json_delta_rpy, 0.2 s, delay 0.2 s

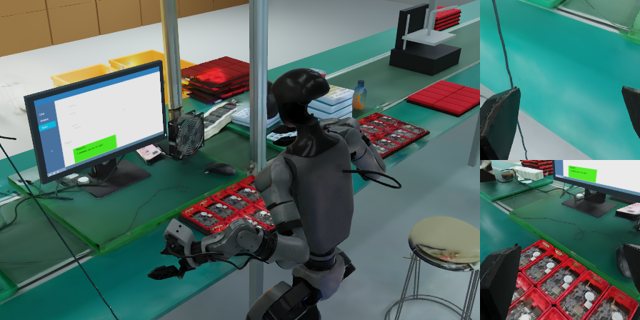R 219 -114 240, 67 73 -16, 73 -68 -3, 80. L 75 440 144, 75 50 -43, 55 -83 1, 80. Camera -796 1013 958, 64 -61 -47, -69 -72 0

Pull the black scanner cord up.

{"right": {"position": {"x": 2.5, "y": 7.4, "z": 3.4}, "rotation": {"roll": 0.1, "pitch": -0.5, "yaw": 0.9}}, "left": {"position": {"x": -3.6, "y": 7.8, "z": -4.8}, "rotation": {"roll": 0.2, "pitch": -0.6, "yaw": 2.7}}}
